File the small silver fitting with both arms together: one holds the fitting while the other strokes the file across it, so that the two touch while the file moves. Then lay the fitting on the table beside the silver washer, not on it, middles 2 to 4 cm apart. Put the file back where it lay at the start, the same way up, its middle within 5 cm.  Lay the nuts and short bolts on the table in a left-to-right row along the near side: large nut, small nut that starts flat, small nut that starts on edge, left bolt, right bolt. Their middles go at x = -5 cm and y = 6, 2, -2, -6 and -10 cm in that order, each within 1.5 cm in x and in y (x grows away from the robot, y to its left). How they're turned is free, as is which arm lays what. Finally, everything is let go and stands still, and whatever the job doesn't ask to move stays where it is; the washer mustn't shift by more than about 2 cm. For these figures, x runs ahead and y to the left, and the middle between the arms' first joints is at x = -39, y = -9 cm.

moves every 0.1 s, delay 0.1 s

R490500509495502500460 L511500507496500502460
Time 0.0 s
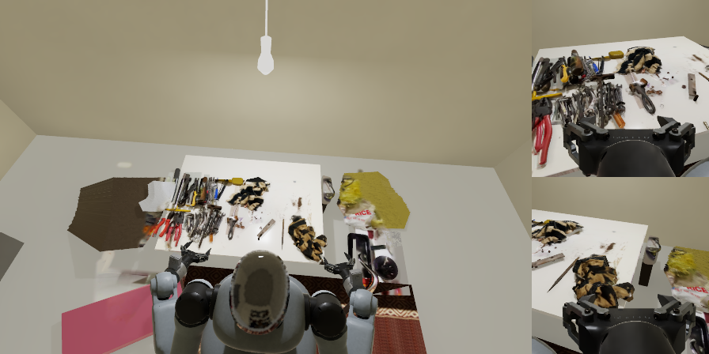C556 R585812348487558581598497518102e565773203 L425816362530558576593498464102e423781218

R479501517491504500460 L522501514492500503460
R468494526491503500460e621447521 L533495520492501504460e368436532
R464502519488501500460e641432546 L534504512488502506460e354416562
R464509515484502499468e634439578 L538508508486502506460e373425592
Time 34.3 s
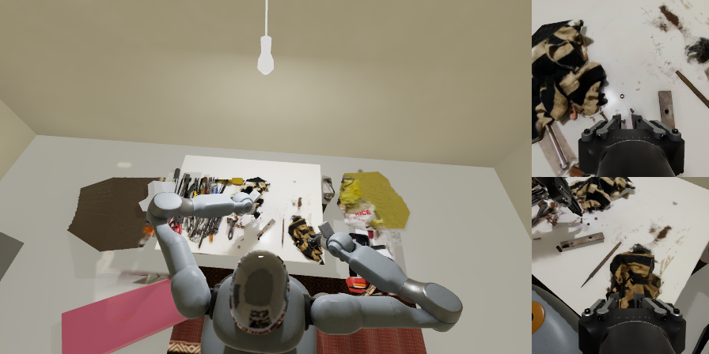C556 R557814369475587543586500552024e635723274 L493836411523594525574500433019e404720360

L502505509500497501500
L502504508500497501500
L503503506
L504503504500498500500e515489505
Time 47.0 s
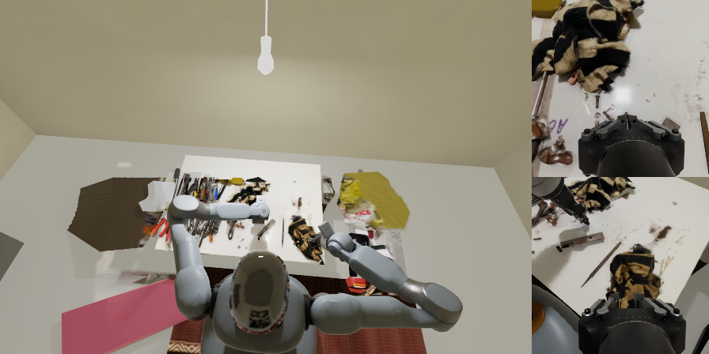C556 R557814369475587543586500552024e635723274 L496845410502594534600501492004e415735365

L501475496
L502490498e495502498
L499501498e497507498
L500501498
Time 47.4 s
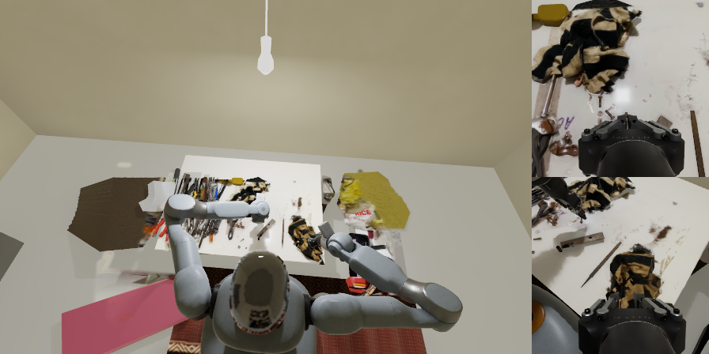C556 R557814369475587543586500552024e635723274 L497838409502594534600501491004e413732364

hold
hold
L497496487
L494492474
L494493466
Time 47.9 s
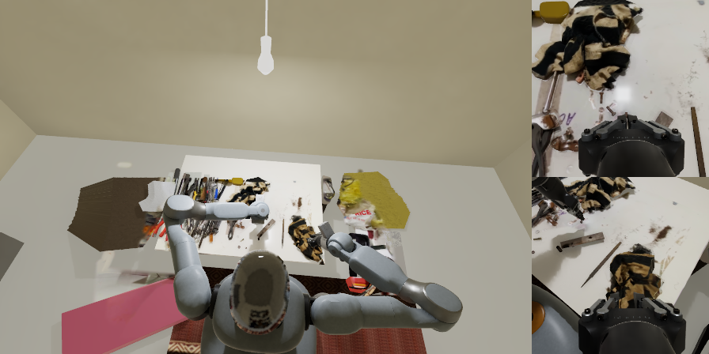C556 R557814369475587543586500552024e635723274 L496837406502594534600501492004e412733363

L493496465e485507493
L492500464e486509493
L494501463
L494500464
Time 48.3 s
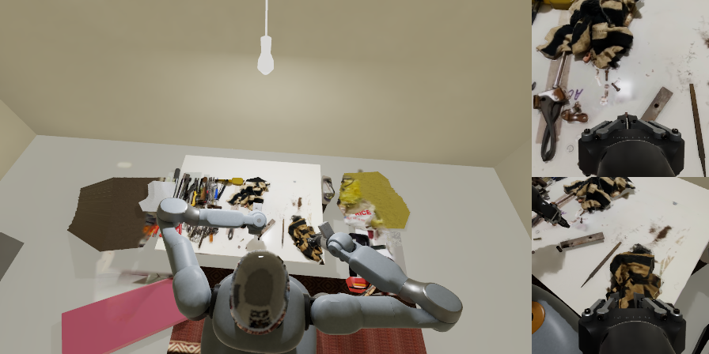C556 R557814369475587543586500552024e635723274 L493836393502594534600501492004e406734361

L492501464
L492502463
L492502463
L492503464
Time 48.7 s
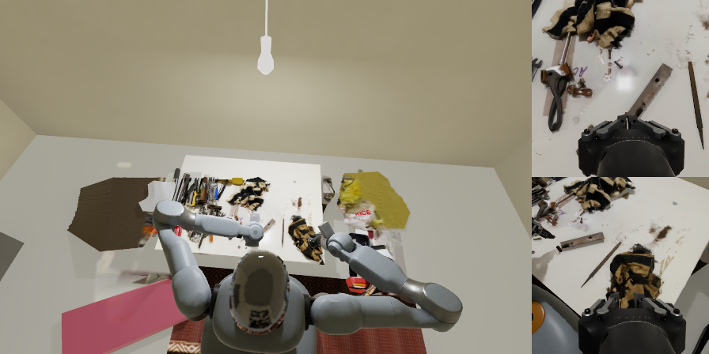C556 R557814369475587543586500552024e635723274 L490835380502594535600500492004e403735359

L493503467e499495500
L495503476e502491502
L497507486
L498512490
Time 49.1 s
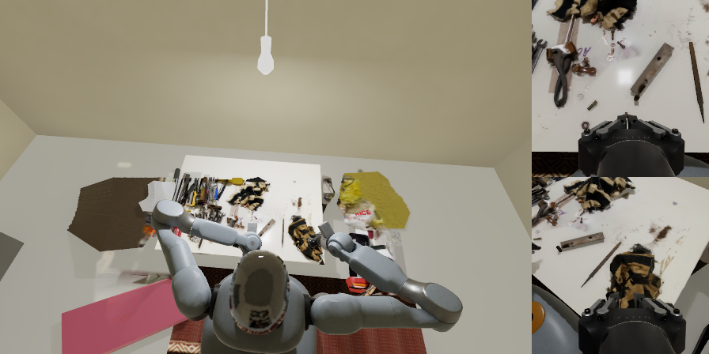C556 R557814369475587543586500552024e635723274 L487837369502594534600501492004e402734359

L498514490
L499512491e507498504
L499509493e508494505
L499507497
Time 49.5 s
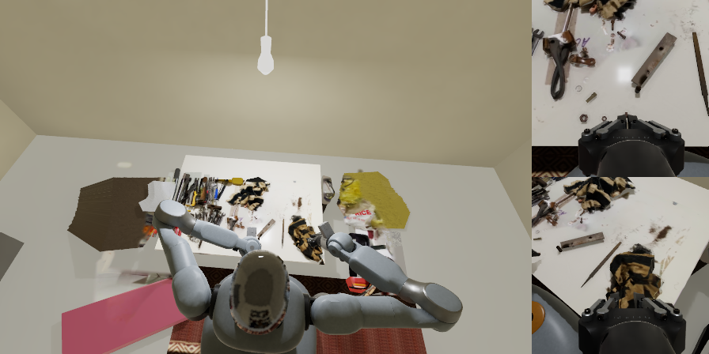C556 R557814369475587543586500552024e635723274 L487841366503594534600500491004e404735359

L500507499
L500507500
L499507500
L500507500e506496504
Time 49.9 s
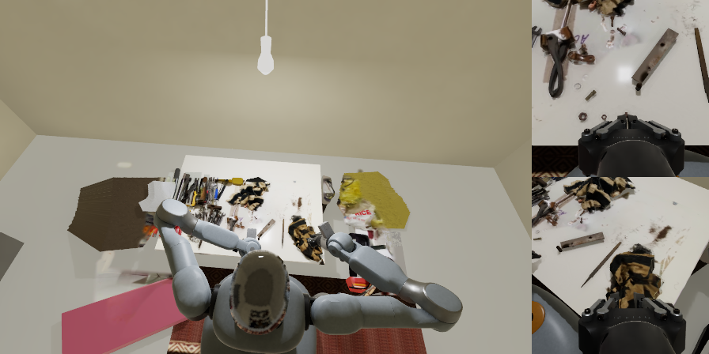C556 R557814369475587543586500552024e635723274 L487843366503594534600501491004e405735360

L500507500e507495504
L499503501501500500515
L499501501500500500515
L500500500500500500512
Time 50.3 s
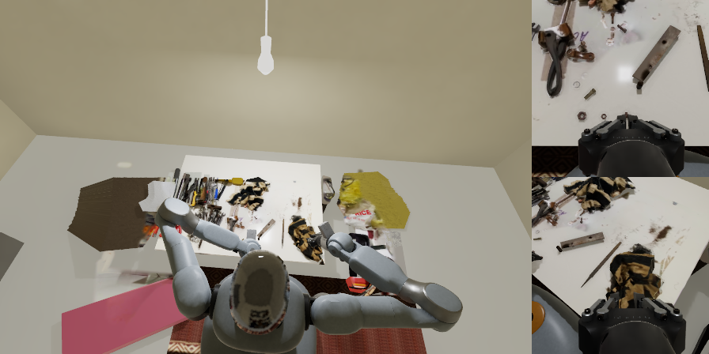C556 R557814369475587543586500552024e635723274 L487845365503594534600500491010e406734361

hold
hold
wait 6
L500484503
L500468506
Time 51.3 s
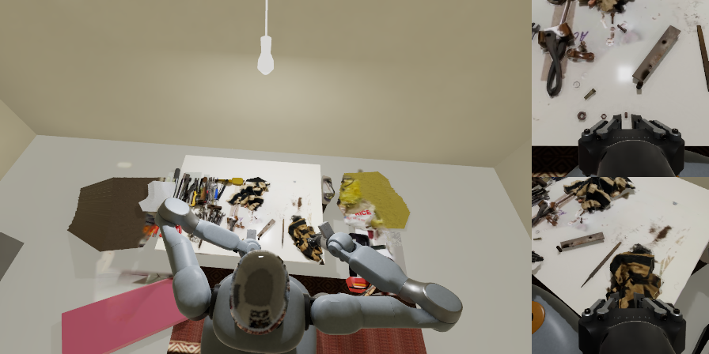C556 R557814369475587543586500552024e635723274 L486844365502594534600501491017e406733361

L502472520
L502485530
L499495536
L499497539
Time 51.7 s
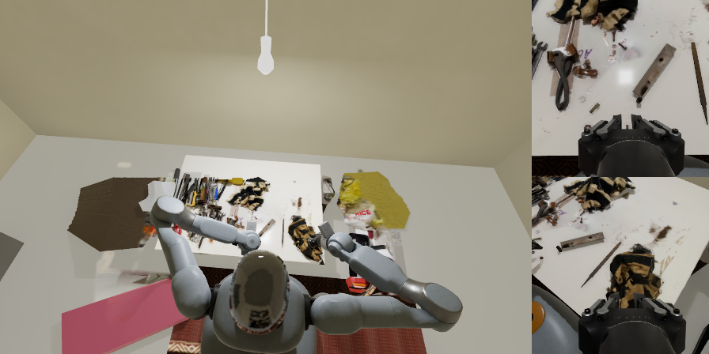C556 R557814369475587543586500552024e635723274 L486836373502594534600501490017e403727360

L498499539
L498499539
L498499539e495508497
L498499538e496511498
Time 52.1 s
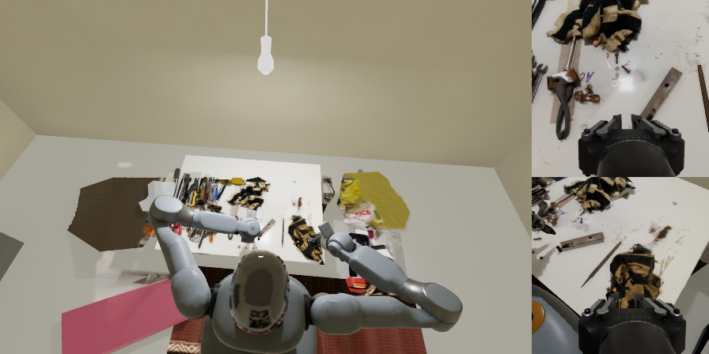C556 R557814369475587543586500552024e635723274 L486836387503594534600501490017e402726359

L498500537
L498500537
L499499524
L499499521e500508500
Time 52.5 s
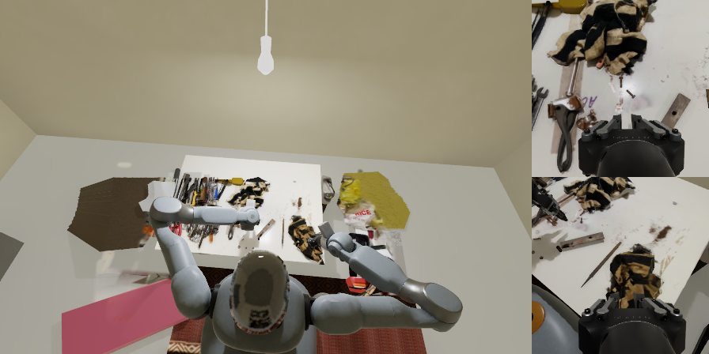C556 R557814369475587543586500552024e635723274 L485836400502594534600501491017e402728359

L501500521500499500500e501511500
L499501523
L500500514
L500502511
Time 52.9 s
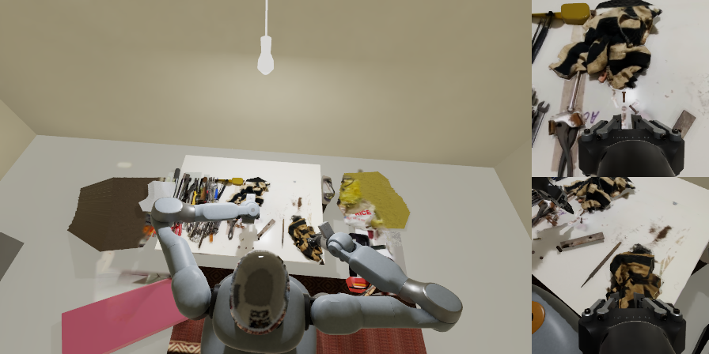C556 R557814369475587543586500552024e635723274 L484836408501594534600501492017e403730359

L501504510
L500504510
L500504508
L500504507e499508499
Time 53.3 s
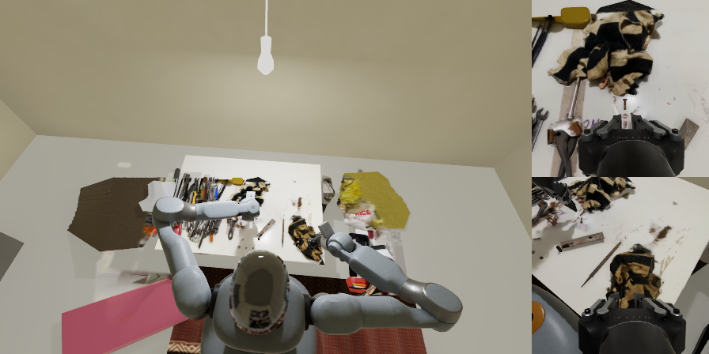C556 R557814369475587543586500552024e635723274 L484837412502594534600501492017e404731360

L500503506e499509499
L500503506
L499502507
L500502506
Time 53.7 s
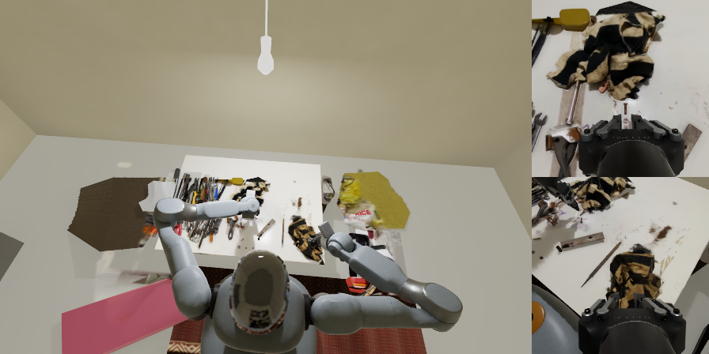C556 R557814369475587543586500552024e635723274 L484838414501594534600501492017e404733360

L501501503
hold
hold
hold
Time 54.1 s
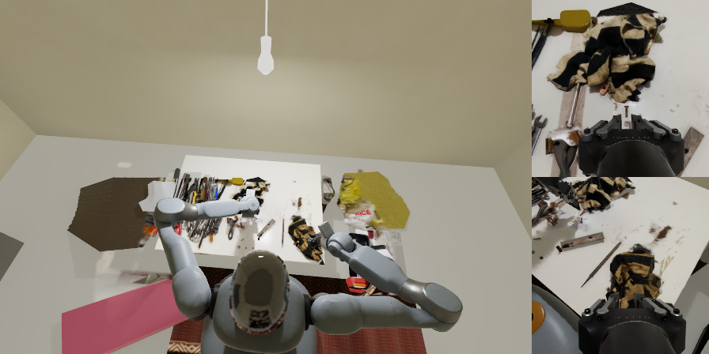C556 R557814369475587543586500552024e635723274 L484838415502594534600501492017e404734360

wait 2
L501511504
L501521508
L498518505
L497512502
L499508503
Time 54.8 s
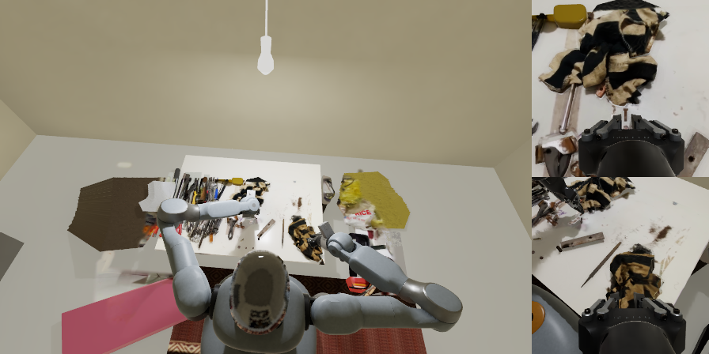C556 R557814369475587543586500552024e635723274 L485844417502594534600501492017e406736360

L499507501500500500483
L498503500500500500483
L499501499500500500490
hold
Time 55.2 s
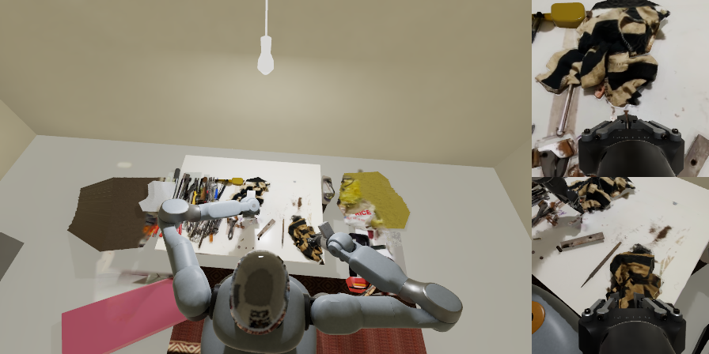C556 R557814369475587543586500552024e635723274 L485846418502594535600500492004e406737361

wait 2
L498486496
L498471493
L501475497e491496496
L503489500e496503498
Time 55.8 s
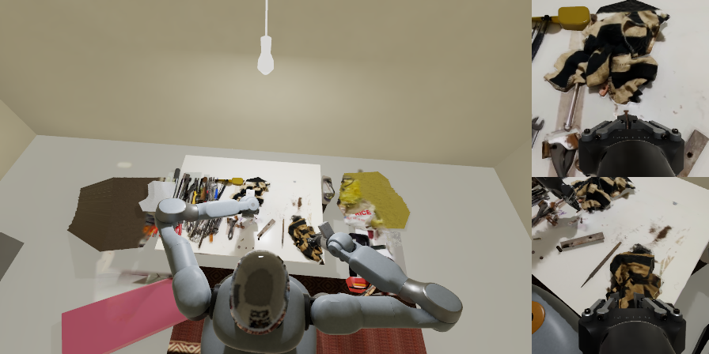C556 R557814369475587543586500552024e635723274 L484840417502594534600501492004e405735360

L501500498
hold
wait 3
L503496486
L506492473
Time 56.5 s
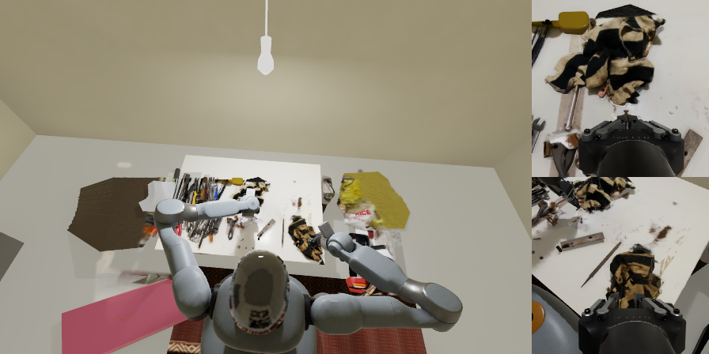C556 R557814369475587543586500552024e635723274 L484838416502594535600501492005e404735359

L510493466
L510496466
L509499464
L509501463e499509498
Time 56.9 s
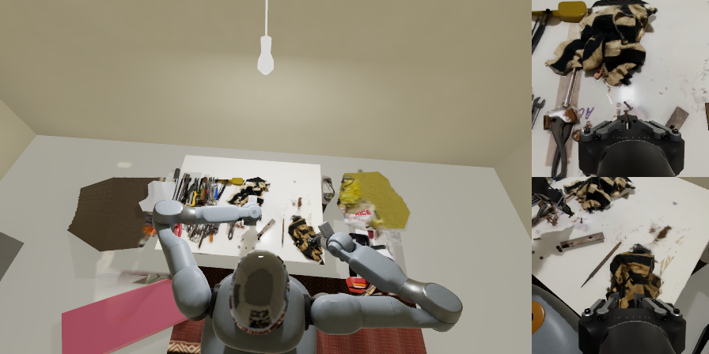C556 R557814369475587543586500552024e635723274 L487836403502594535600501493005e402735359

L509501463e501509499
L510501464
L511500464
L510501463
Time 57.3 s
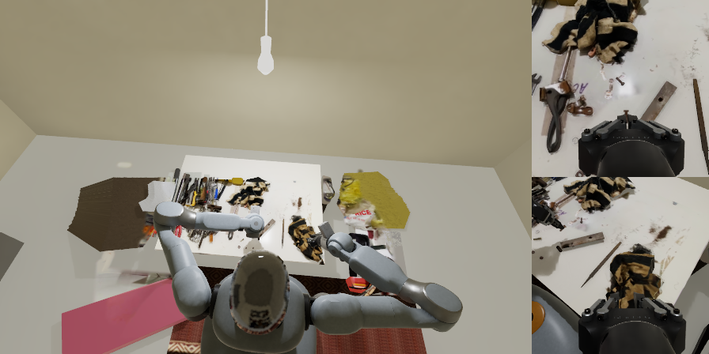C556 R557814369475587543586500552024e635723274 L491836390502594535600501493005e403738359

L509502463
L509502463e512497507
L509502463499502500496e515494508
L508501468
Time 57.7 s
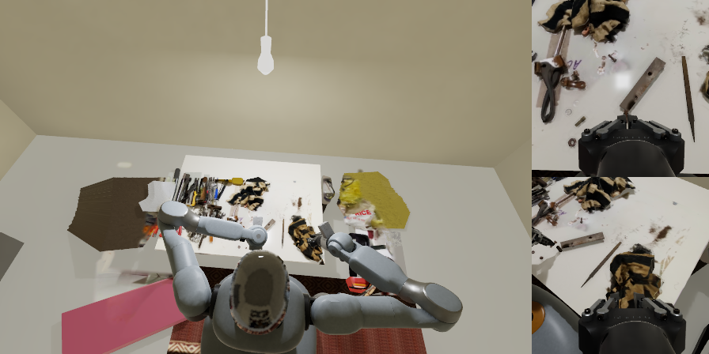C556 R557814369475587543586500552024e635723274 L494836376502594535600500493005e406739360

L504502478
L503508485
L502513489e514492507
L502515490e516489508
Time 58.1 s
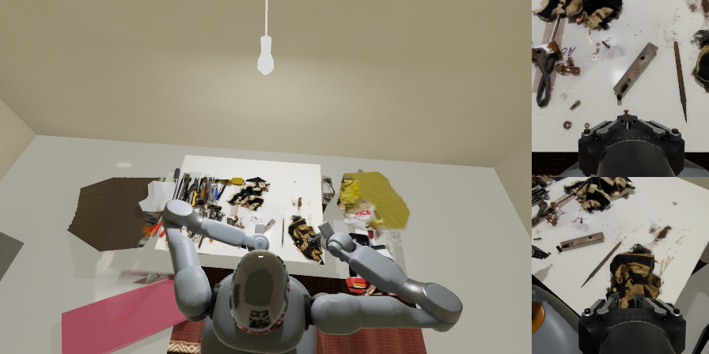C556 R557814369475587543586500552024e635723274 L496838367503594534600500491005e410739362

L500511496
L499509497
L501508498
L501508499e510491505
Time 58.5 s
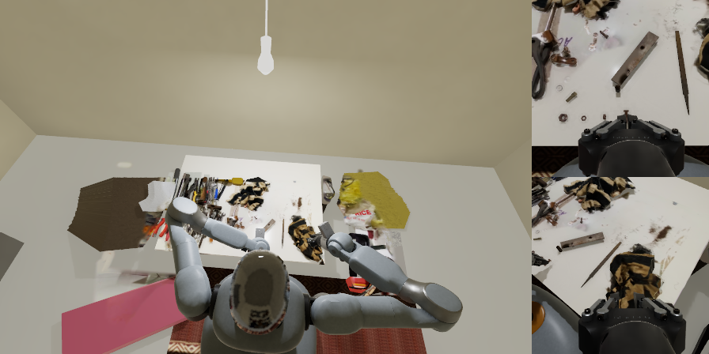C556 R557814369475587543586500552024e635723274 L497842365503594534600501491005e414737364

L500507501e511488505
L499506504
L499506502
L500506501
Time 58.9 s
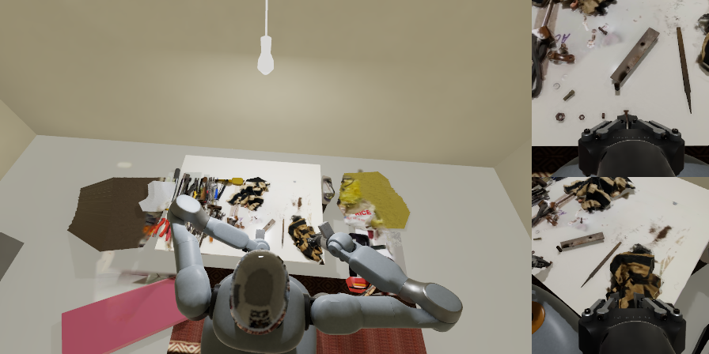C556 R557814369475587543586500552024e635723274 L497844365503594534600501491005e417735365

L500504500500500500514e506496502
L501503501500500500514e505495502
L500501502501500500512
hold
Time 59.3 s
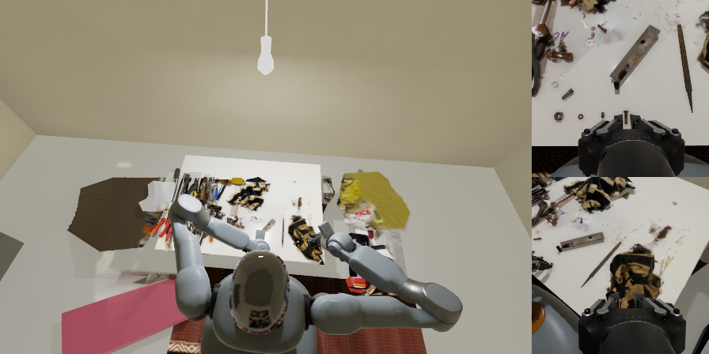C556 R557814369475587543586500552024e635723274 L497845365503594534600500491015e418734366

hold
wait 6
L500484503
L500469505
L499471517499493499500
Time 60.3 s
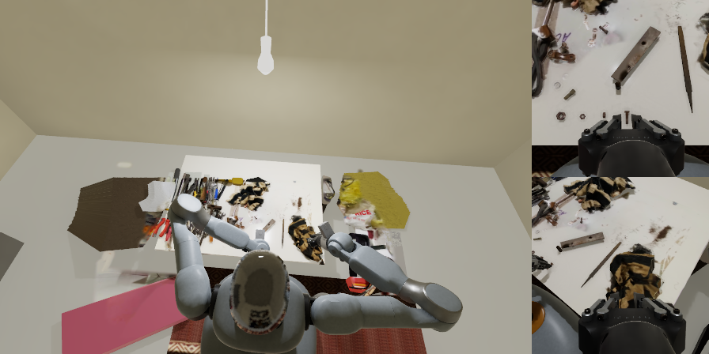C556 R557814369475587543586500552024e635723274 L496842365502594534600501491017e417732365

L497484526497487499500
L495493535496484499500
L495496538496483498500
L494499538497483498500e489517495
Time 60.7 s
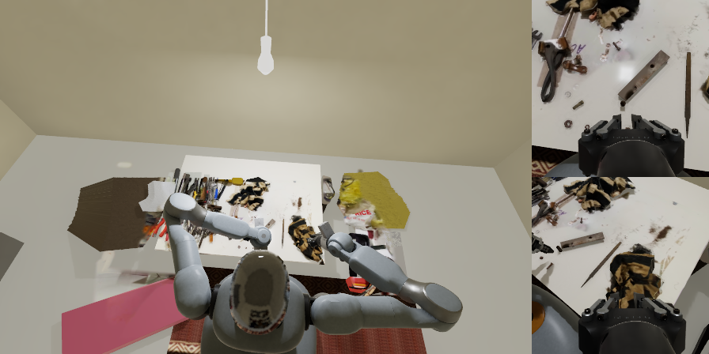C556 R557814369475587543586500552024e635723274 L495836374498596529600499508017e414730364

L494500537497484499500e492521495
L494501534495483499500
L494499535495483499500
L494499537496483499500e500518498
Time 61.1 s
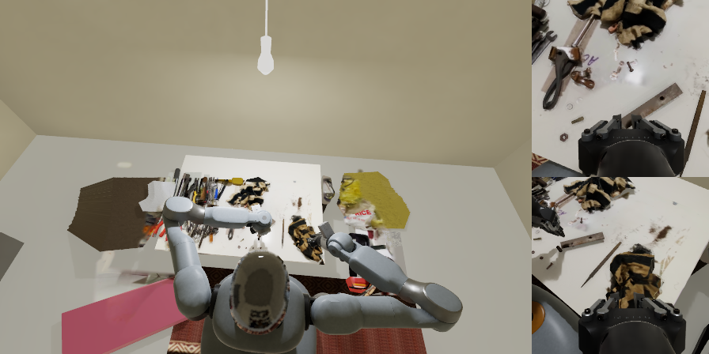C556 R557814369475587543586500552024e635723274 L493836388494597522595499530017e411736363

L494500536496484499500e501523497
L497501521497490498500
L497500519498491499500
L497501519497490499500
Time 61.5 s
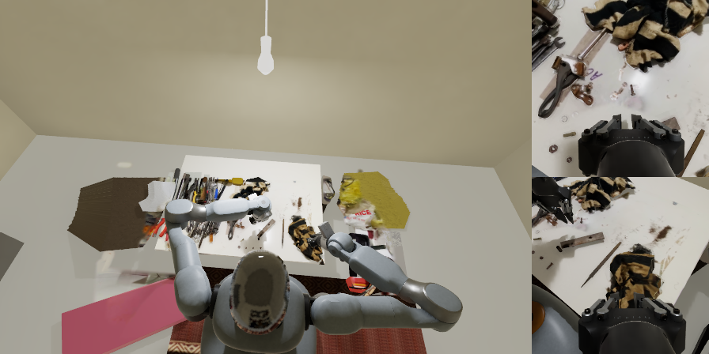C556 R557814369475587543586500552024e635723274 L491836399492598517588499547017e412741362

L496500522497489499500e505516499
L496500513499493500500e502517497
L499503508499496499500
L499504508498497499500
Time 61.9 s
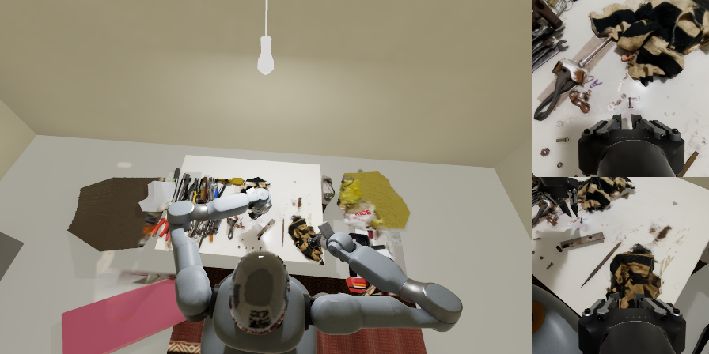C556 R557814369475587543586500552024e635723274 L490836405491599514583500556017e414745362

L498504510499497500500
L498503509
L499503507499498500500e503512498
L498503506e502513497
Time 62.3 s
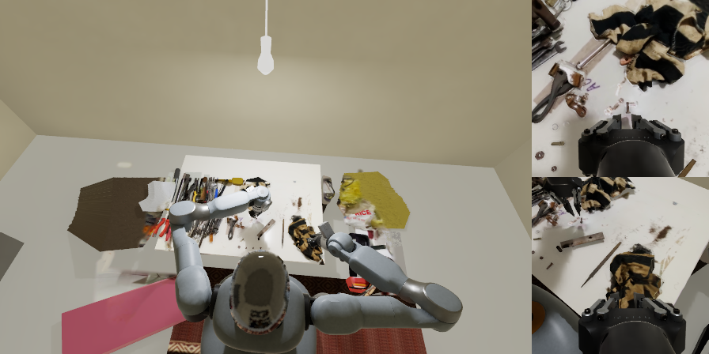C556 R557814369475587543586500552024e635723274 L489837408491599512581500559017e415747362

L500504504499498499500
L499502505499498499500
L499502505
L500501503
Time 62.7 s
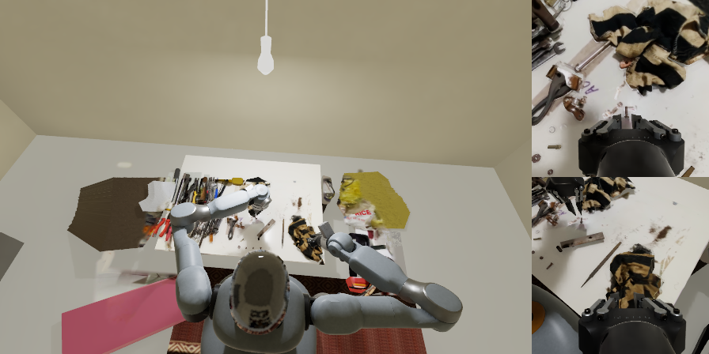C556 R557814369475587543586500552024e635723274 L489839410491599511580500561017e416750362

hold
hold
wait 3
L499510502
L498520503
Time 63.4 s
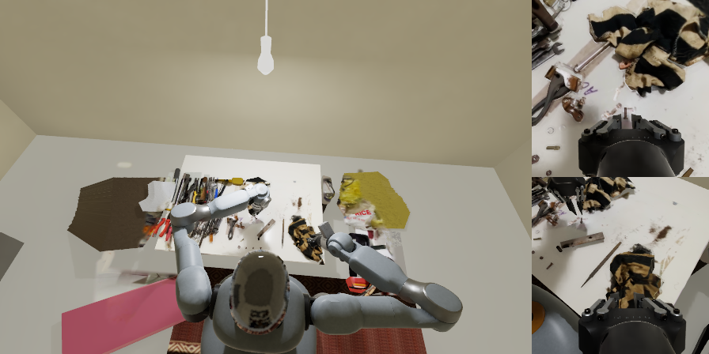C556 R557814369475587543586500552024e635723274 L489839411492599511579500561017e416750362

L496517501
L497511499
L499508501e502511497
L498506500500500501482e502510497
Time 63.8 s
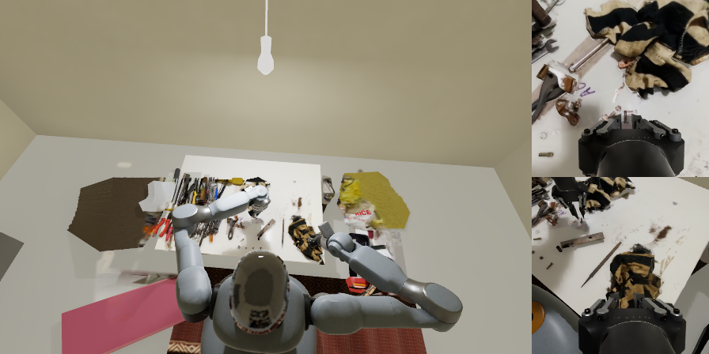C556 R557814369475587543586500552024e635723274 L488845412492599511579500561017e417752361

L499503498499499500482
L500499501500499500490
hold
hold
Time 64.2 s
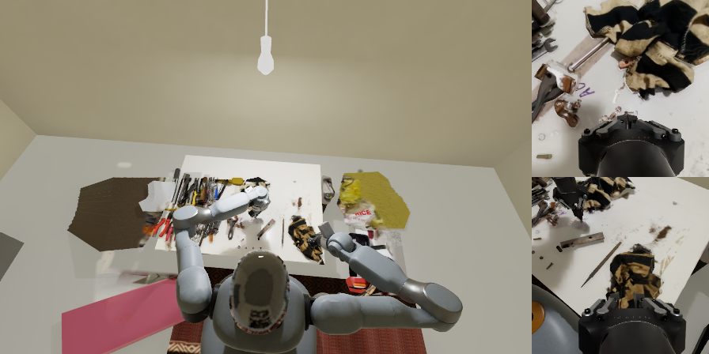C556 R557814369475587543586500552024e635723274 L488846412491599511579500561004e417754361

hold
L500485499
L501470498
L503475501
L501490501
L499500498
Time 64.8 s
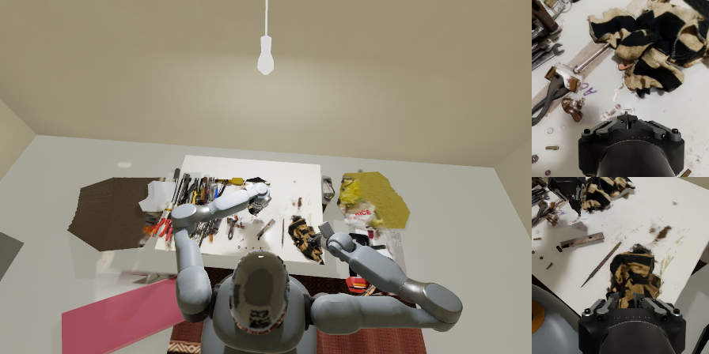C556 R557814369475587543586500552024e635723274 L489838412491599511579500562004e416752361

hold
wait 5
L504497488500502500496
L509493476500503500496
L513493470500506500496
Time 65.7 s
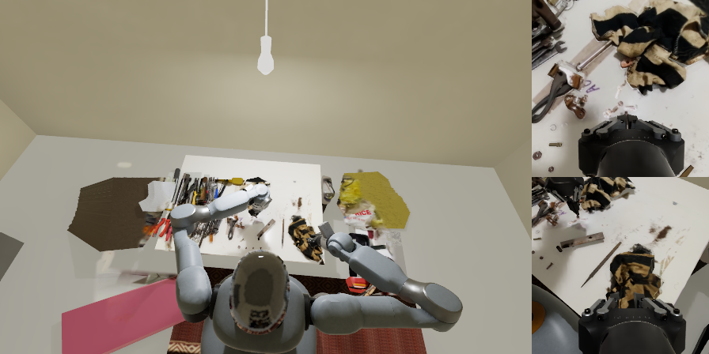C556 R557814369475587543586500552024e635723274 L489838408491599510579501561004e415752361

L513495470501509500496
L512498469501509500496
L512499468500509500496
L512500468500509500496
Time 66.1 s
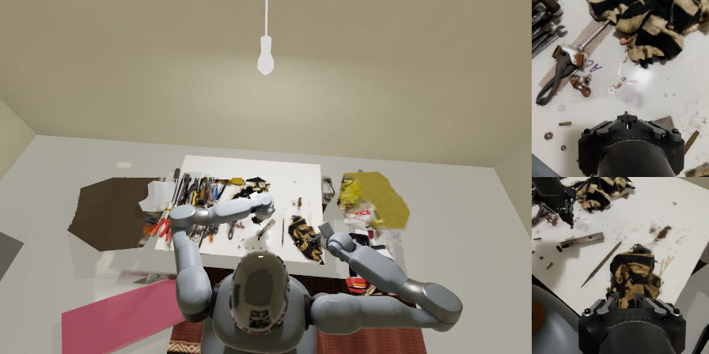C556 R557814369475587543586500552024e635723274 L494836396492599512585500552004e414752361

L512500469500508500496
L512500467500509500496
L514500468500509500496e505492505
L514500467500509500496e507490506
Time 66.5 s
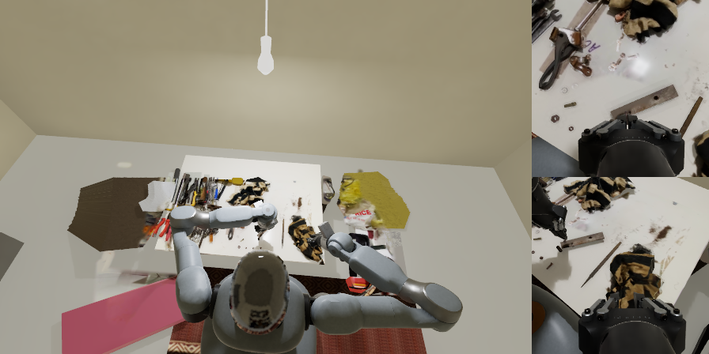C556 R557814369475587543586500552024e635723274 L499836383493599512591501542004e415752361

L513499470501509500496
L513500469500509500496
L512501472500509500496
L508501481500506499496e507491505
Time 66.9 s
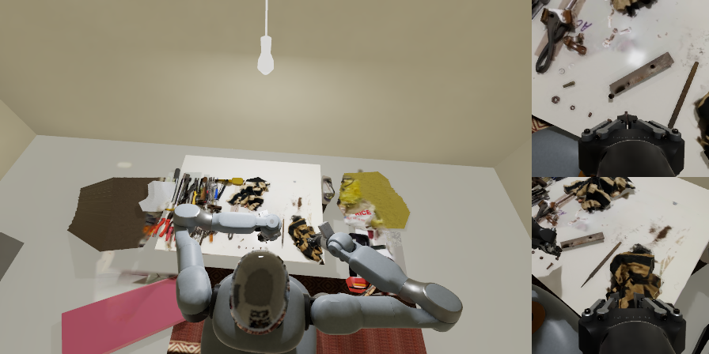C556 R557814369475587543586500552024e635723274 L504836371495599513595501531004e418750363

L505507488500503499496e506491504
L504511495501502500496
L504513493
L503511494500502500496
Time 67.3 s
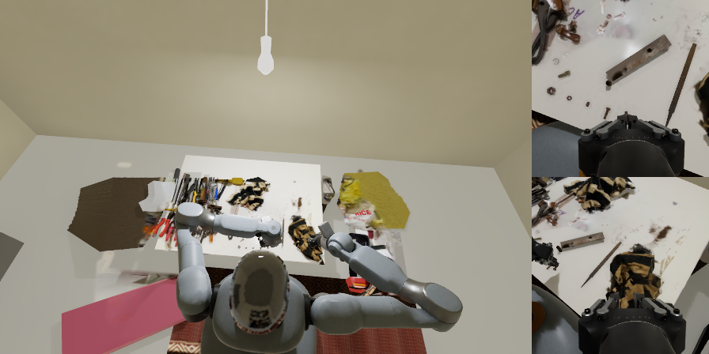C556 R557814369475587543586500552024e635723274 L506839366496599513596500527004e420749364

L502508497
L502506499e504496502
L502506501e504496502
L501505503
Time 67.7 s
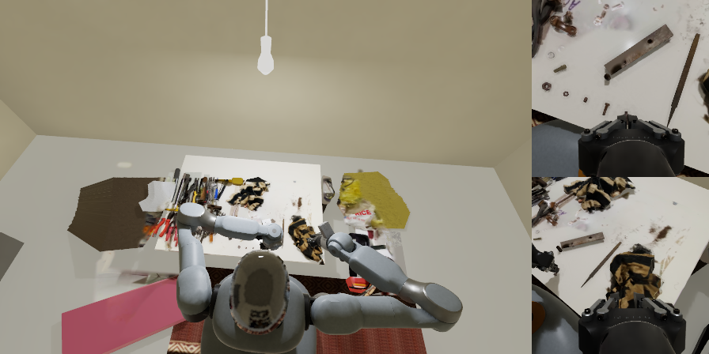C556 R557814369475587543586500552024e635723274 L506843364496599513597501525004e421750364

L501506503
L502506502
L501506501
L502503501500500500514
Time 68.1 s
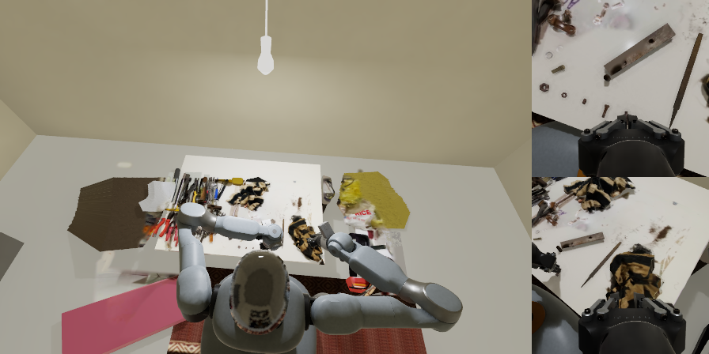C556 R557814369475587543586500552024e635723274 L506845365496599513597501526004e422750364

L502502501500500500513
L502500501500500500511
hold
hold
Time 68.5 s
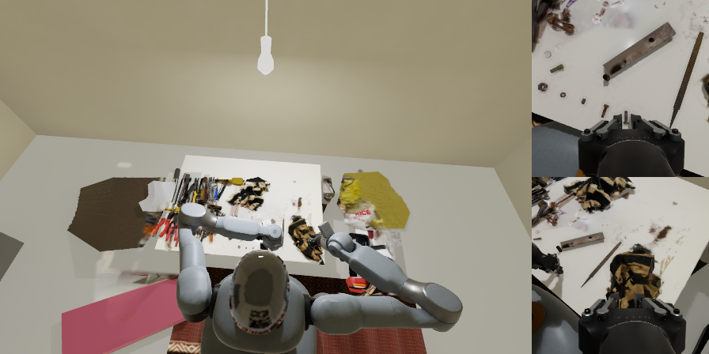C556 R557814369475587543586500552024e635723274 L506845364496599513597501526016e422750364

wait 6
L500481502
L499462504
L498453515
L495456522
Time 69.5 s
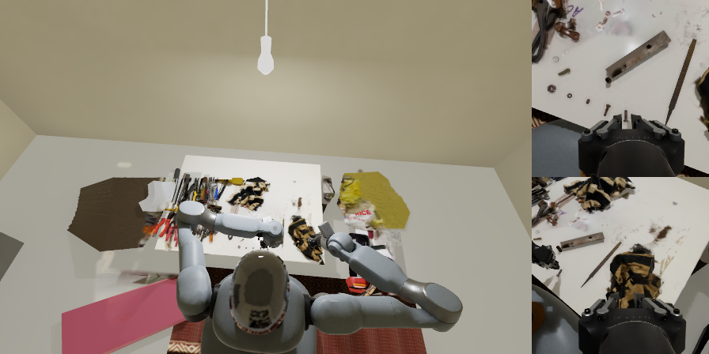C556 R557814369475587543586500552024e635723274 L506836366495599512597502526016e421746365

L492460528
L491462531
L494478522
L498492510
